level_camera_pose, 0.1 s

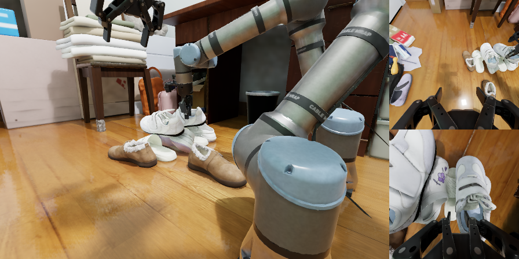R -34 185 964, 8 98 19, 29 -21 93, 40. L -156 -75 473, -35 88 31, 68 1 73, 88. Camera 339, 0 26 97, 100 0 0
R491546491508598519529479593040 L461481368465588531568501573088

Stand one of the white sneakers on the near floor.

R492551492508598519529479593040
